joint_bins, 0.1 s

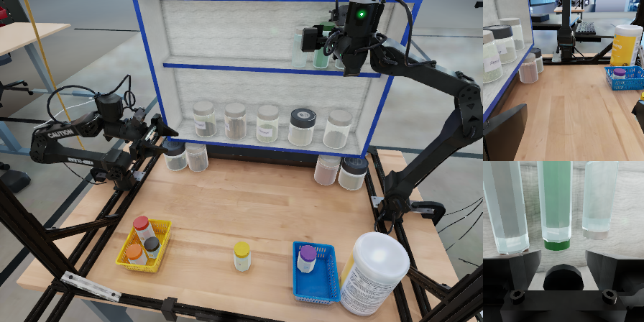R joints -10 75 91 -17 67 1, 210 -193 521, 98 22 0, -22 98 0, 58. L joints 5 9 23 -24 5 1, -1 239 257, -1 -98 -18, -100 1 1, 79. Camera -604 -89 740, 74 14 -66, 16 -99 -2

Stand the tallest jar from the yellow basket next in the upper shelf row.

127 122 128 122 114 130 194 128 128 128 128 128 128 255
